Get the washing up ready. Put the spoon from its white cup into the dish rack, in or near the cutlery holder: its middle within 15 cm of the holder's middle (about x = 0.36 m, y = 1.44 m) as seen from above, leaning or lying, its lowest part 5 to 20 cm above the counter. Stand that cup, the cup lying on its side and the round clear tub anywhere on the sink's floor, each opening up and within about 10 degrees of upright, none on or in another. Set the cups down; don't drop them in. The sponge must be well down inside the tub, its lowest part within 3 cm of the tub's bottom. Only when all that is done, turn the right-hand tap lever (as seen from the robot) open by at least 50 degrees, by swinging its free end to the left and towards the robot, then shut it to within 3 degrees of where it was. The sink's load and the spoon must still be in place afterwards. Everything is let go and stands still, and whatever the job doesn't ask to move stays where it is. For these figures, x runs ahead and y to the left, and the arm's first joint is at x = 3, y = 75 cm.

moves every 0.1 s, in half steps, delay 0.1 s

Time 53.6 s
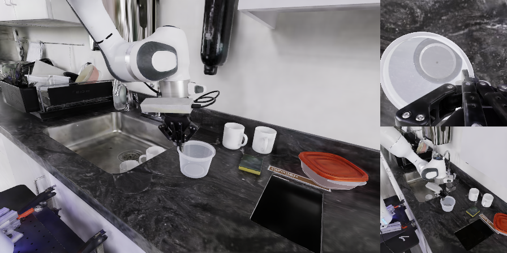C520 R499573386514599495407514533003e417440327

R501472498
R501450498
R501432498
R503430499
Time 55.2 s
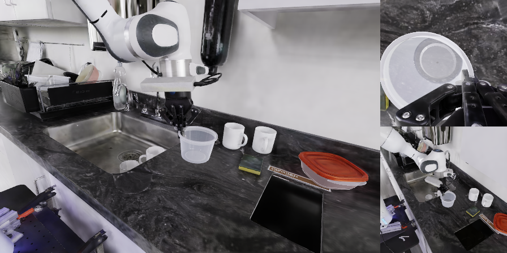C520 R499560386513599495406514532003e413438320

hold
hold
hold
hold
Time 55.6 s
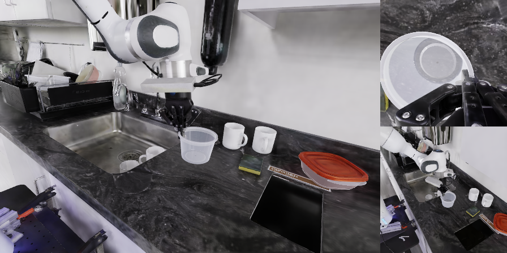C520 R499561386513599495406514532003e413439320

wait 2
R484492506502494501498
R468484514502490501498
R438480527502480501498
R413476534501472503498
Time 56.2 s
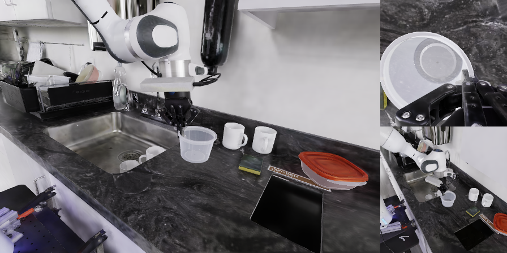C520 R497560389514599495406515530003e412438320

R378484545501464503498
R354492550503456503498
R337506553503450503498
R331514553503448503498
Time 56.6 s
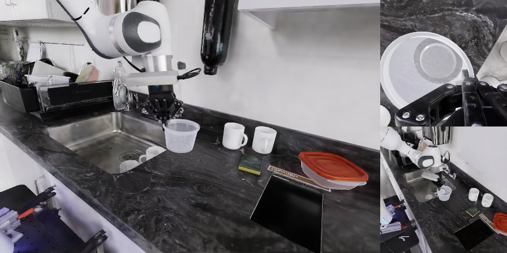C520 R480559398514599497402514513003e408438317

R333524553504446502498
R338532556505446502498
R343544556507446503498
R346552557507446503498
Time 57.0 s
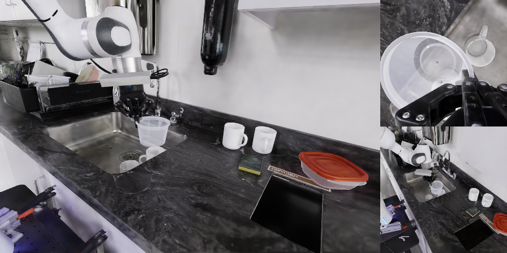C520 R455563408514599499402514488003e405437317

R351564557505448502498
R355576557505448502498
R372590553505452502498
R390598548504454502498
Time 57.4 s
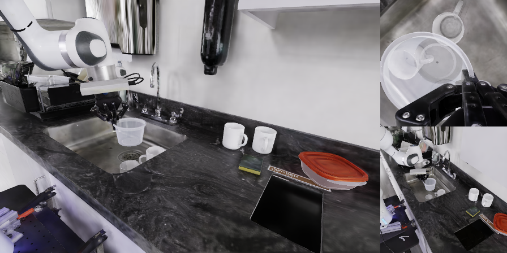C520 R433573417514599505408515464003e404438323

R415604539502456501498
R431606533502458501498
R451610527502462501498
R464612523502464501498
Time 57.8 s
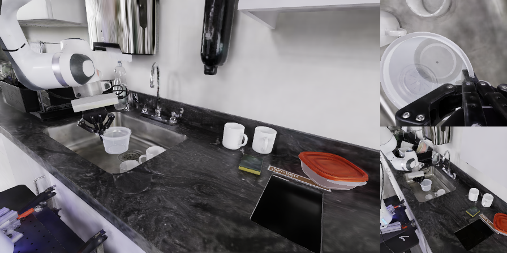C520 R420588421513599508417515447003e405441337

R479600519502472501498
R488590517503480499498
R495574515503488499498
R499564513503494499498
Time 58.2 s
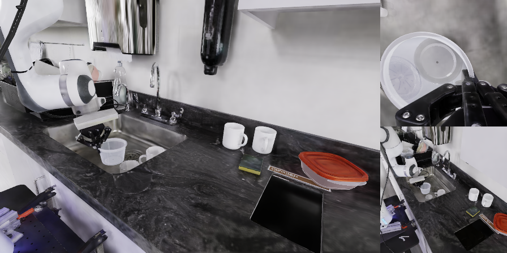C520 R418602422512599509424515437003e407447350

R499550513
R501540512
R502526510
R503512508
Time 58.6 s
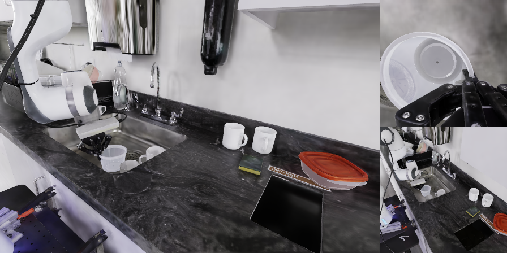C520 R417609423512599509425515436003e407450357

R501504507
R502498505
hold
hold
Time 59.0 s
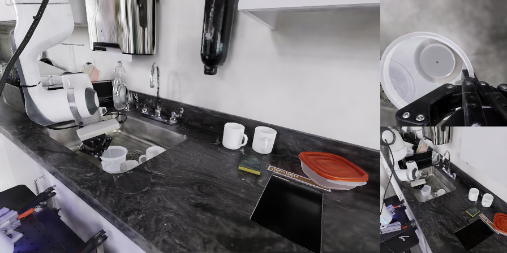C520 R418609424512599509425515436003e407451358

R499500502504500502534
R498500499502500501534
R499500497502500501531
R500500496500500500522
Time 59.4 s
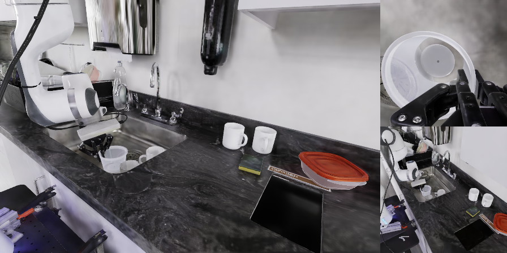C520 R418609425512599511425516436024e406452359

R498500495500500500512
R498500495
hold
hold
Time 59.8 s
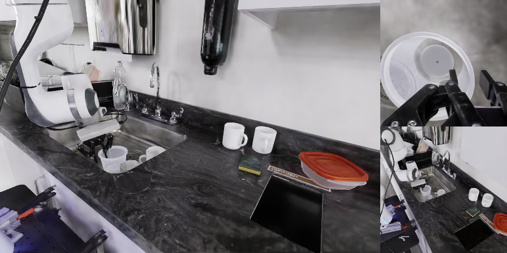C520 R417609424512599511425516436036e406451358

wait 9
R498478499
R498458499
R500432496
R503414488499502502500
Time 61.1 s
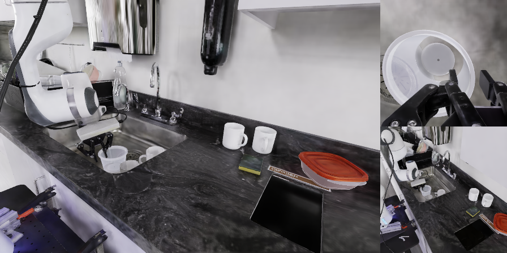C520 R417606425512599512425517437036e406450355

R517408481499506502500
R531410474500508500500
R556420466500514500500
R573428462502516501500
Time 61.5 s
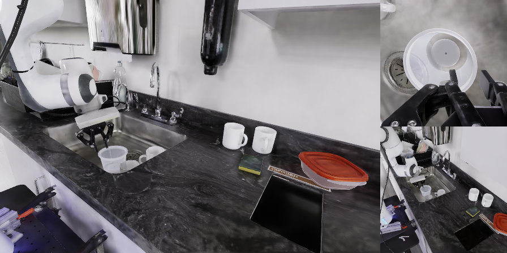C520 R421594425513598514421518442036e407444345

R603432454503522503500
R627434449505526504500
R649436443507530505500
R661440442509532504500
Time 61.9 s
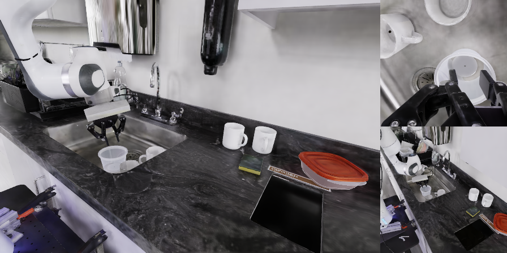C520 R438585420513598516413519455036e408441334

R664446441508532506540
R661452442510532507540
R659458445509532508540
R659462452509532508540
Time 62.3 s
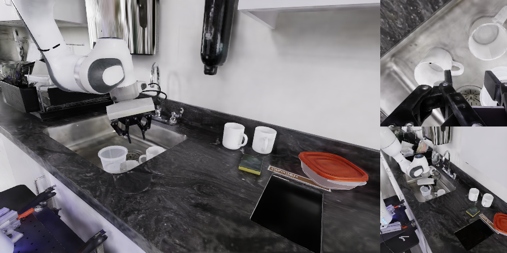C520 R464578411515597520405520475057e410439327

R663464458509532508532
R666468459511530509523
R671474464510530511514
R675482465510530511505
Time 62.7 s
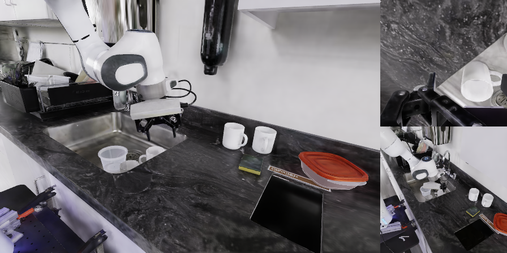C520 R489571403516596525402517496089e414439326

R678488467510530511500
R679494469510530511500
R681498470510528511500
R682502473510528511500
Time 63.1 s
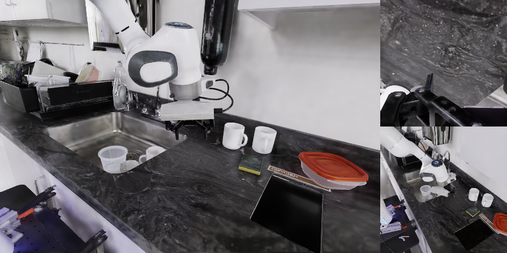C520 R514567395517594528402513516089e421442330

R683506475511528514500
R685512476511528514500
R670520481512524512500
R657530486512522512500
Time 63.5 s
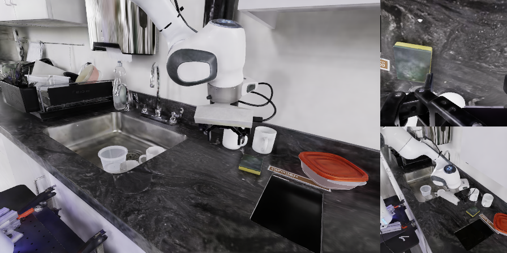C520 R539565388518594530406506535089e431447336

R624538495511516509500
R597544503509510508500
R562538514506502507500
R534528522505498504500
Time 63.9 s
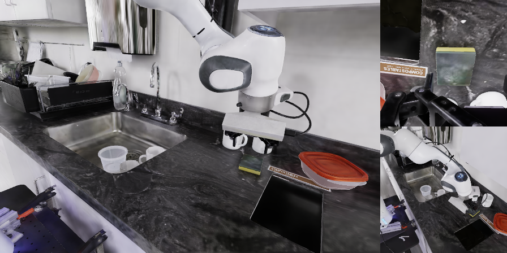C520 R554569384518593531410502544089e440453341

R518520523505496504500
R509514524507496505500
R506512520507496505500
R505512518507496505500
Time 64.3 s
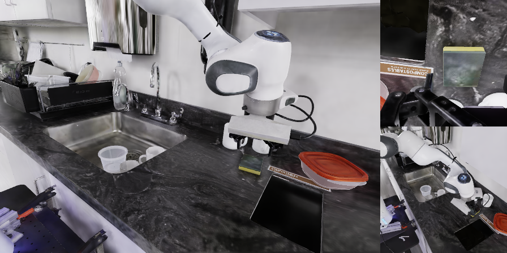C520 R556569386517593532410502544089e443456343

R505512513504496502500
R506510507
R503506503
hold
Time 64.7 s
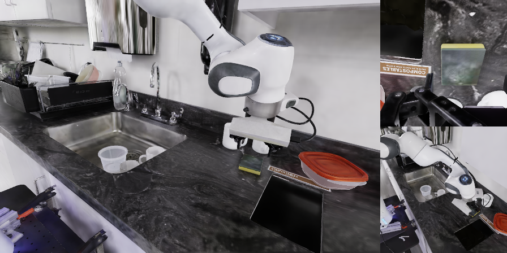C520 R557571387516593533410500543089e444457343

hold
hold
hold
hold
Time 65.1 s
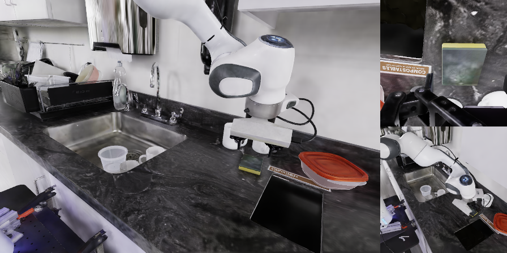C520 R557571387516593534410500543089e445458343

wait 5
R499512502
R500528504
R500550509
R505570509
R511578509
R518580508
